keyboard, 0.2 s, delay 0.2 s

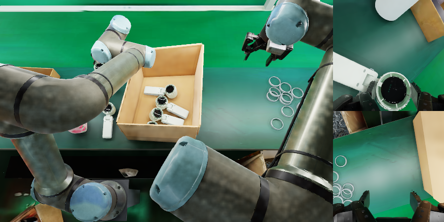R 315 579 429, 0 100 0, -96 0 29, 69. L -332 845 581, -52 85 -3, -72 -42 55, 59. Camera 920, 0 93 38, 100 0 0

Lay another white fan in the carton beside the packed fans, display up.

R> x1 L> r1 q1 x40
